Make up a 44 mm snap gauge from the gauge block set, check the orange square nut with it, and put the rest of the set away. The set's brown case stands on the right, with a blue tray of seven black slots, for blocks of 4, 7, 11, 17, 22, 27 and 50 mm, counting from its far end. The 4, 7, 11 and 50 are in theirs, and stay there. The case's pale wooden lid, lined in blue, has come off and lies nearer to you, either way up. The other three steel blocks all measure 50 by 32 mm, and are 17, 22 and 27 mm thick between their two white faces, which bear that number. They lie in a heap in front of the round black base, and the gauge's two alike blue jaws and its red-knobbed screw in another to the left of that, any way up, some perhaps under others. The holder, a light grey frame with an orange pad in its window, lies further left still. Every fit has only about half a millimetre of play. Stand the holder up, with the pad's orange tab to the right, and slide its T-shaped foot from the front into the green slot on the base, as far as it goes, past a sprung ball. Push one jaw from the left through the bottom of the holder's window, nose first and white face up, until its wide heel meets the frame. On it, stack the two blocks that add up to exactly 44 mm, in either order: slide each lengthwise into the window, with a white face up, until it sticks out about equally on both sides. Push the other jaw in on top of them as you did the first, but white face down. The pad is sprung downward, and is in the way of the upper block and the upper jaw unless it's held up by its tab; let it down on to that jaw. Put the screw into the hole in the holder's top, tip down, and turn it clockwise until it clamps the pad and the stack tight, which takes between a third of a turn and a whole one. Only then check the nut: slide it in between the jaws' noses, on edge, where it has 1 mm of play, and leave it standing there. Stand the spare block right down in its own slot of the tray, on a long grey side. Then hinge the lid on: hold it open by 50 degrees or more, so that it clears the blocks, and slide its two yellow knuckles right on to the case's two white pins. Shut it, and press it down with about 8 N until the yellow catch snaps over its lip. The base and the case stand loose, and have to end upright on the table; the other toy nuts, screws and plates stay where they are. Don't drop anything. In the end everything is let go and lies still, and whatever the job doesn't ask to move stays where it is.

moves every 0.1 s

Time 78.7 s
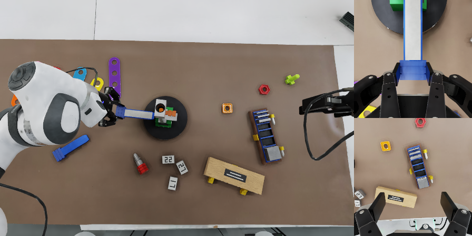C580 R589611272499600500600501492088e600556154 L449670283530595497489500401046e412566174

L517505512499500495490
L515505511499501496490
L511504509
L506501506
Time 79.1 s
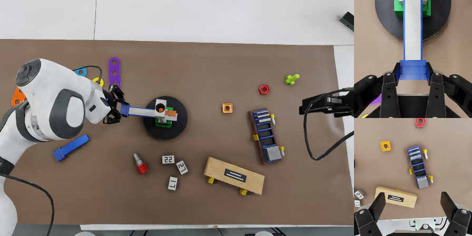C580 R589611272499600500600501492088e600556154 L453672286533594496489499401046e414568177

L502498503
L499496500
L498496498
L498497497
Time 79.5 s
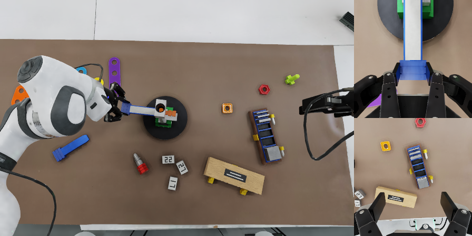C580 R589611272499600500600501492088e600556154 L453672287533594496488499401046e414568178

L499498497
L500498496
L500498496
L500498496
L500498496
L500498496
L499499496
